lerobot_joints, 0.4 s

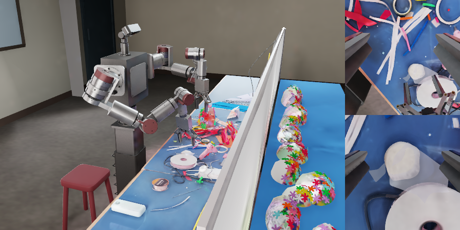R joints 152 -101 -109 -63 27 107 -29, 337 -13 73, 5 26 -96, 98 -22 -1, 74. L joints 2 93 -36 -71 -73 119 -143, 375 154 234, 1 1 -100, 86 -52 0, 66. Camera 842 -1681 888, -32 88 -34, 94 34 0
{"right_j1.pos": 151.7, "right_j2.pos": -101.0, "right_j3.pos": -109.2, "right_j4.pos": -62.8, "right_j5.pos": 27.0, "right_j6.pos": 107.2, "right_j7.pos": -29.2, "right_grip.pos": 90, "left_j1.pos": 2.4, "left_j2.pos": 93.0, "left_j3.pos": -36.5, "left_j4.pos": -71.0, "left_j5.pos": -73.5, "left_j6.pos": 119.5, "left_j7.pos": -143.3, "left_grip.pos": 80}

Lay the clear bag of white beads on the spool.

{"right_j1.pos": 144.1, "right_j2.pos": -103.1, "right_j3.pos": -106.3, "right_j4.pos": -56.9, "right_j5.pos": 19.9, "right_j6.pos": 96.6, "right_j7.pos": -35.5, "right_grip.pos": 89, "left_j1.pos": 3.0, "left_j2.pos": 93.1, "left_j3.pos": -36.4, "left_j4.pos": -71.4, "left_j5.pos": -73.4, "left_j6.pos": 119.2, "left_j7.pos": -143.6, "left_grip.pos": 80}
